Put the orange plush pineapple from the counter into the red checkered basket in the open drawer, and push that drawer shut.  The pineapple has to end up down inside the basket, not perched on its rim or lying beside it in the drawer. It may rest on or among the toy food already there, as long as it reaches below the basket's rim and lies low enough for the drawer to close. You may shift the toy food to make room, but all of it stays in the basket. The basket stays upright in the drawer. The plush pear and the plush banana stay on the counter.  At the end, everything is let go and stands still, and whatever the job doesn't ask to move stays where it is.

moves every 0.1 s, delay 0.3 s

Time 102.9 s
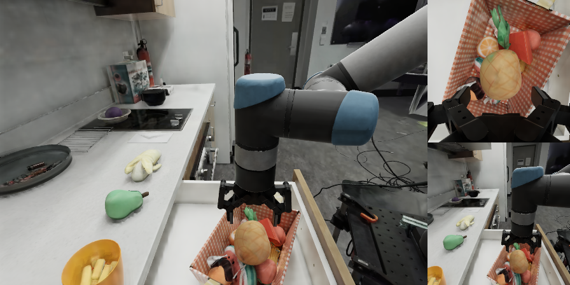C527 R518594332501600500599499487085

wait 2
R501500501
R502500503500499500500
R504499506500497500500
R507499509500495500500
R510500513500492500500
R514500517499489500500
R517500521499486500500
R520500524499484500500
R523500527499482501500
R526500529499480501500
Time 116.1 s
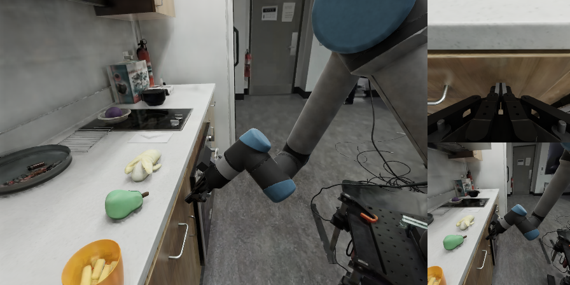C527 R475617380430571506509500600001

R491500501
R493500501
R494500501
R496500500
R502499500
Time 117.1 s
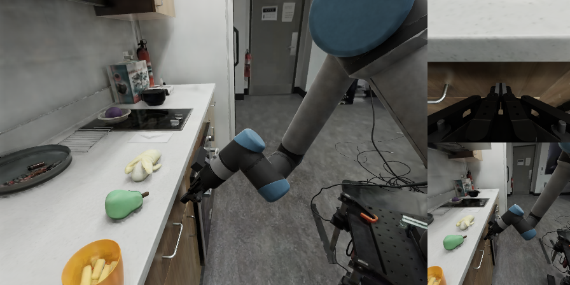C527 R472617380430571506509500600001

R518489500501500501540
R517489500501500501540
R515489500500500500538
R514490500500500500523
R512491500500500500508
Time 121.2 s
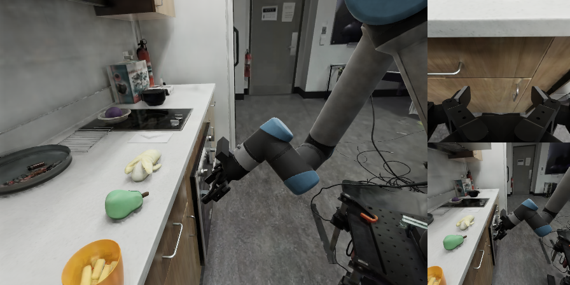C527 R488609378429571506509500600085

hold
hold
hold
hold
hold
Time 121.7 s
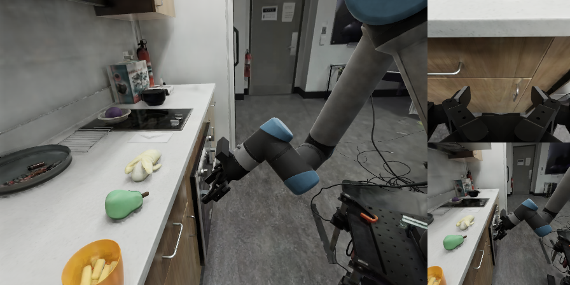C527 R488609378429571506509500600085

done
